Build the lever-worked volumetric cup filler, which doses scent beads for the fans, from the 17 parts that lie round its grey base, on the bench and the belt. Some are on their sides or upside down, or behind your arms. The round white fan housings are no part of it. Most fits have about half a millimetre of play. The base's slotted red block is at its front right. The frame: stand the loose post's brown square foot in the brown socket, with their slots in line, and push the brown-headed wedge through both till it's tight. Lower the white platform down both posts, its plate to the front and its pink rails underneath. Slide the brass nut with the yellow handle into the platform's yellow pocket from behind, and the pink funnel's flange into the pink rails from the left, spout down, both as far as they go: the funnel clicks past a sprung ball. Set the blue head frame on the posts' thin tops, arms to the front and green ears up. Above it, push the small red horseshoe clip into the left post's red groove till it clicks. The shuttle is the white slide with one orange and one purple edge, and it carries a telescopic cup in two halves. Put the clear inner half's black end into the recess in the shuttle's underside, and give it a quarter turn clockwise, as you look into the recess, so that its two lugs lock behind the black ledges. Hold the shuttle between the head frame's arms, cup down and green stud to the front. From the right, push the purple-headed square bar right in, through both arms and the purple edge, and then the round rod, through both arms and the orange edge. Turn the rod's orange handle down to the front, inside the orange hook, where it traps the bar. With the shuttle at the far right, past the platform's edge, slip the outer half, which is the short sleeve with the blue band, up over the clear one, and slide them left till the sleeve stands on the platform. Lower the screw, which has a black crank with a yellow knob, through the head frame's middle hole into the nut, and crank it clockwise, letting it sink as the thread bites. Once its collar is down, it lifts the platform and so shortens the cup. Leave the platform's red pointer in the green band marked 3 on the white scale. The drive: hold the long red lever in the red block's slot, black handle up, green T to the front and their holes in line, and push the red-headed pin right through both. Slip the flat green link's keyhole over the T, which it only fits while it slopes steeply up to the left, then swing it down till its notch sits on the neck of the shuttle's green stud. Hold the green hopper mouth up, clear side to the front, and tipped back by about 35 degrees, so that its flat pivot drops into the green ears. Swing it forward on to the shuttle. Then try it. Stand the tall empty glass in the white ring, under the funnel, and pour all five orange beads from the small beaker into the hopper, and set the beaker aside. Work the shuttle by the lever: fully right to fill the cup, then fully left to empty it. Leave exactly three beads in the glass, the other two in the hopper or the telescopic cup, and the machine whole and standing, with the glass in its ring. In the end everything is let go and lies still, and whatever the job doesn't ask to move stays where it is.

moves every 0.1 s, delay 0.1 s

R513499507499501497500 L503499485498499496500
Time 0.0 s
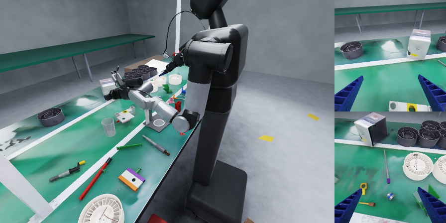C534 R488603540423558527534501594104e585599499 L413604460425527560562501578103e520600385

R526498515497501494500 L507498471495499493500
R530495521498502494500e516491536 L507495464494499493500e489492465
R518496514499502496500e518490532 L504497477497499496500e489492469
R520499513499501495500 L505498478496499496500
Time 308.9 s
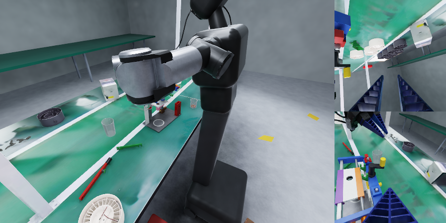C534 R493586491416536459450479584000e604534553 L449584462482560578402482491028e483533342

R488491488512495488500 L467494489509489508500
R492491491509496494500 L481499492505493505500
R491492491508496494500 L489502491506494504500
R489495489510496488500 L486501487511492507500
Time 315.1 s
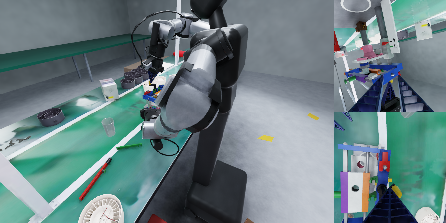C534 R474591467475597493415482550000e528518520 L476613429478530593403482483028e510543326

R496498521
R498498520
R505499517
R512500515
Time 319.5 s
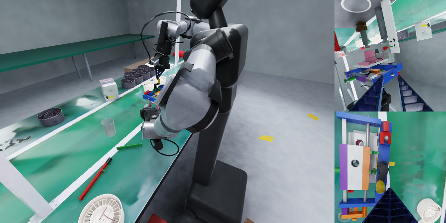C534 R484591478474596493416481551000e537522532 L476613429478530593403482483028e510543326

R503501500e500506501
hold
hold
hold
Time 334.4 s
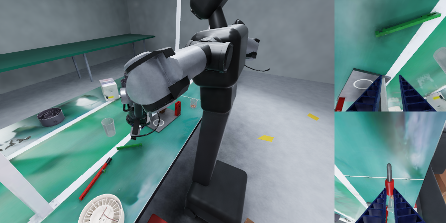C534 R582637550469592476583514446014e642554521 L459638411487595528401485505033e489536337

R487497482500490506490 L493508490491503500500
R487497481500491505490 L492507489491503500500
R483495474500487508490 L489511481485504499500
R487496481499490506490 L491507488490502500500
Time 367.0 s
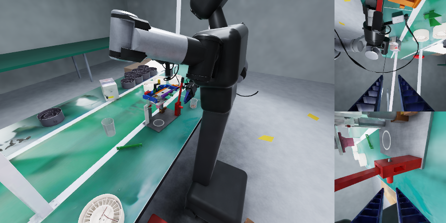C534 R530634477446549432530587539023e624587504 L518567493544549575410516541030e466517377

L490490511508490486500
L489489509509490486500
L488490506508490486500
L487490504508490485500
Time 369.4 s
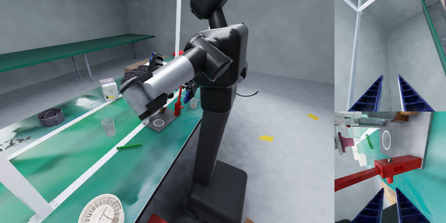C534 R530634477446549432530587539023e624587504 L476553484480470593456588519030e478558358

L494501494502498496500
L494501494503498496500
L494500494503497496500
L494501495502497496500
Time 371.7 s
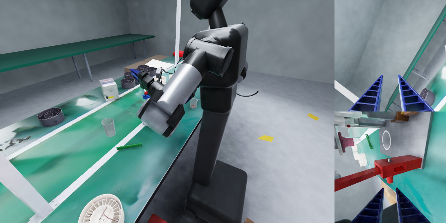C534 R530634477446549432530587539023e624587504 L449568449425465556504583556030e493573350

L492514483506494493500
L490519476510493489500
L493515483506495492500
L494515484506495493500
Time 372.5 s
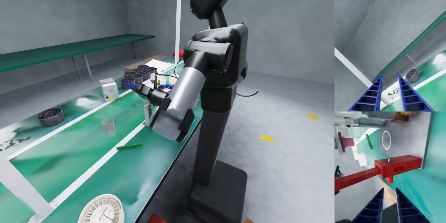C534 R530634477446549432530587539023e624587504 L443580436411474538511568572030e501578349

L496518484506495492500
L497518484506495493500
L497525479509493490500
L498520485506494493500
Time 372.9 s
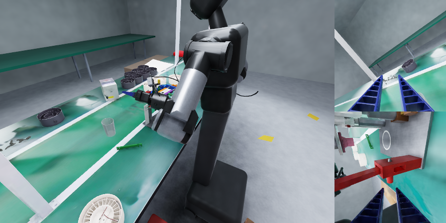C534 R530634477446549432530587539023e624587504 L442589428405483528513557581030e505579348

L499520486507494493500
L499527481509493490500
L500521485506495492500
L501521486506494493500e515506499
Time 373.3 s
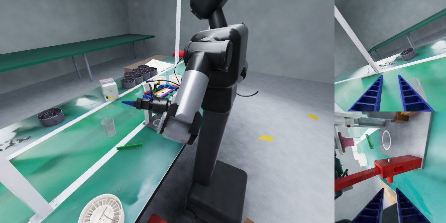C534 R530634477446549432530587539023e624587504 L441599421402494517512546588030e510582349

L501527483509492490500e519508500
L501523486506494492500
L503522487506495493500
L504529485508493490500
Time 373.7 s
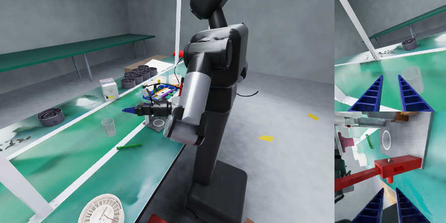C534 R530634477446549432530587539023e624587504 L442609415400505508509534594030e515584349

L503523488506494492500
L504522488506494493500
L506530486508492490500
L505524489506494492500
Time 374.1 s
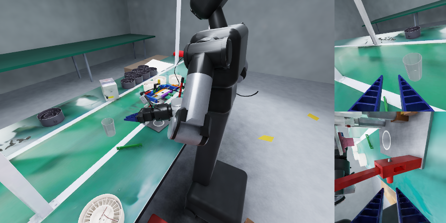C534 R530634477446549432530587539023e624587504 L444621409402518499503523597030e518586349

L505522489506494493500e514505502
L507530487508492491500e516506503
L506525489506493492500
L505524491505494493500
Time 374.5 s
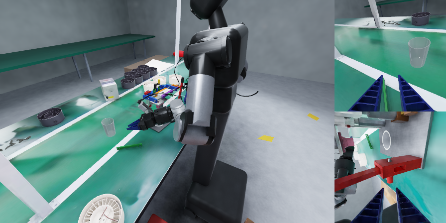C534 R530634477446549432530587539023e624587504 L446630405404529493497515599030e523587350

L506529490507493491500
L505524491505494493500
L502519493505495495500
L502521494505495494500
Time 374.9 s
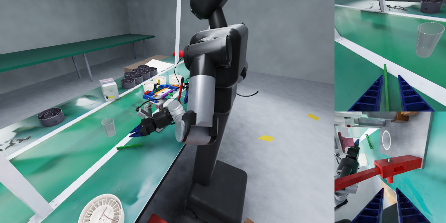C534 R530634477446549432530587539023e624587504 L448640401409540487489507599030e525588351

L502518493503495495500
L501512495503497497500
L500510497502498498500
L499509496501498498500
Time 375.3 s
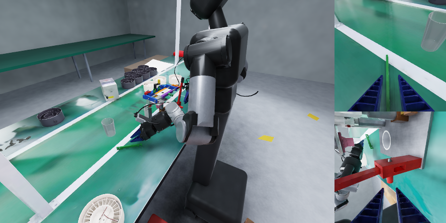C534 R530634477446549432530587539023e624587504 L448647399413546485484503599030e525589352

L498508498502498498500
L497507499
L498507499502499499500
L498507498502499498500
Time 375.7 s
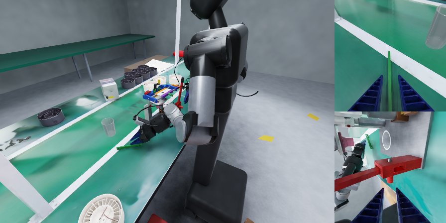C534 R530634477446549432530587539023e624587504 L448650398414549484482501598030e525589352

L498505498
L498502499e503502502
Le503502503
hold
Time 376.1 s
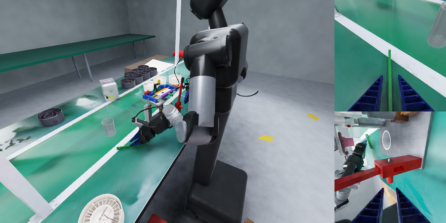C534 R530634477446549432530587539023e624587504 L447652398415550484481500598030e525589352

hold
hold
L494505498
L488509497
L487509498
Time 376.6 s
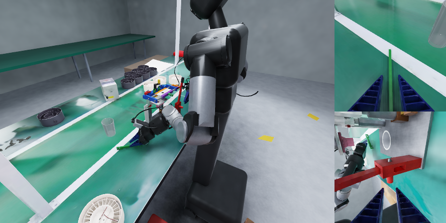C534 R530634477446549432530587539023e624587504 L446653397415550484481500598030e525589352

L492505499
L493503499
L492503499
L491503499
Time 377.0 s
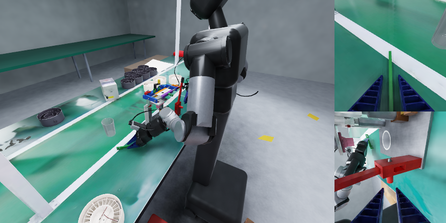C534 R530634477446549432530587539023e624587504 L443656396415550484481500598030e524590353

L492503499
L493503499
L495502500
L496501500
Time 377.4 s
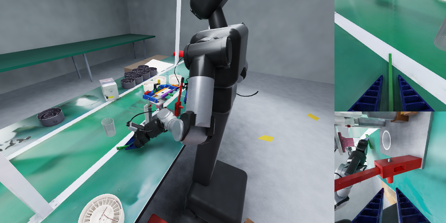C534 R530634477446549432530587539023e624587504 L440657396415550483481500598030e522590354

L495501500
L496501500501499500470
L498500500500499500470
L499499501500500500485
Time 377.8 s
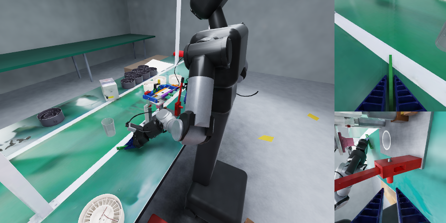C534 R530634477446549432530587539023e624587504 L439658395415550483481500598011e521590354

hold
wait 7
R510486514 L499489503501502501496
R519472528 L498477505501504501496
R522468536 L496472507502507502496
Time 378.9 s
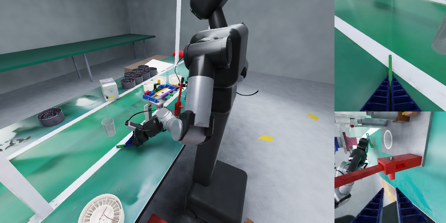C534 R532629481446549431530587539023e625585506 L438654397415550486483499599006e521588352

R522468535 L495472510503509503496
R522468535 L494473513503512504496
R522468535 L493472516503514504496
R513482521 L493472517503516504496
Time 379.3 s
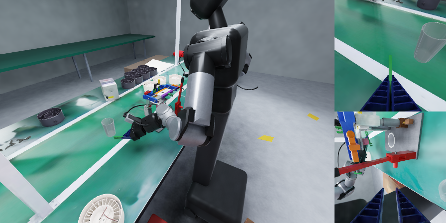C534 R542615495446549431529587539023e631578513 L436643402411546501499495600006e518582345

R504497507 L493473519504517505496
L495475519503517505496e496477483
L497476520502517504496e495477484
L499476519502517504496
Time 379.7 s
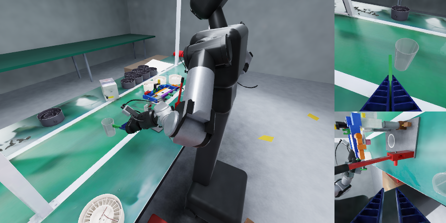C534 R544612499446550432530587540023e632575515 L433631411412539526525491596006e514572337

L500477519502518504496
L502480519501518503496
Re501496504 L502480519501518503496
Re502495504 L505479519500518503496
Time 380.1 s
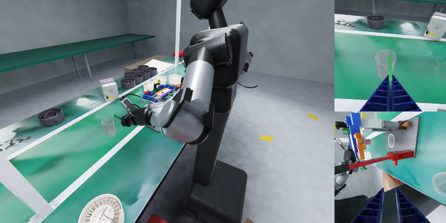C534 R544612499446549432530587539023e633575515 L434622420421534551551490586006e510561332

L506481516499518503496
L508481517499518502496
L507483515498517502496
L509482515497518503496e504493496
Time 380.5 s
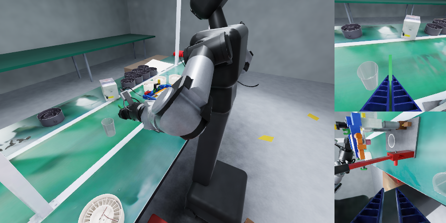C534 R544612499446549432530587539023e633574515 L437613429437531571572493569006e507553329

L510483513497518502496e507498497
L510482512497517502495
L510483511495517502496
L512482512495516502496e492491500
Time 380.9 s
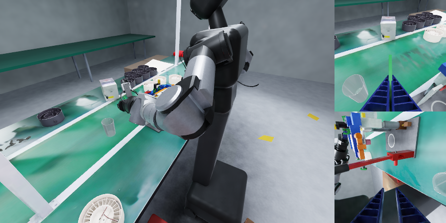C534 R544612499446549432530587539023e633574515 L443606436458534584589498546006e508551329

L513482512495516502496e485484502
L517483512494517502496
L516483512493517502496
L518483512493517501496
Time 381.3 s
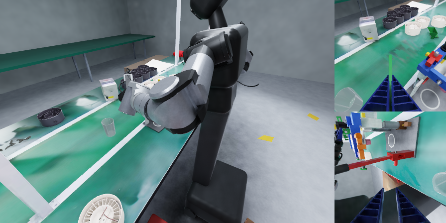C534 R544612499446549432530587539023e633574515 L450599441479541589598503522006e503545329

L519483511492517501496
L521485511491516501496
L523486512491515501496
L527488512490515500496
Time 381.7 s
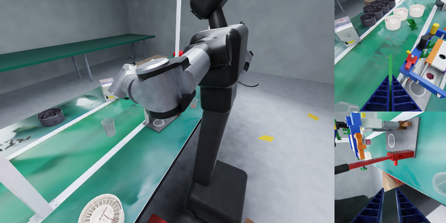C534 R544612499446549432530587539023e633574515 L459593446500552586600505497006e494536333

L529488513489515500496e477476518
L530489514489515501496e477487519
L531491514489514501496
L520493510493509501496
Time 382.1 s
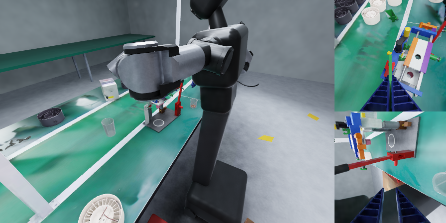C534 R544612499446549432530587539023e633574515 L472589451518565574597502475006e485529340

L520494511493508501496
L527496512490509500496
L524495512493509501496
L524497511493508502496
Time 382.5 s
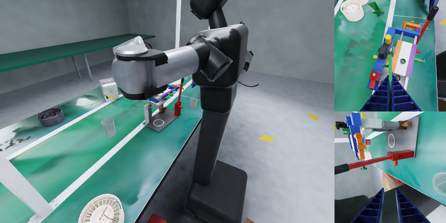C534 R544612499446549432530587539023e633574515 L482587455526574562593498463006e477533349

L530499513490508501496
L527498512491508501496
L526500511491507503496
L530503512490507504496
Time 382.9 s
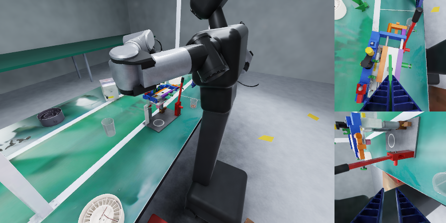C534 R544612499446549432530587539023e633574515 L493586459531582548589494454006e469536363

L529502510491508504496
L527504509491507505496e490482544
L529507510490506506496e492476550
L526506509491505506496
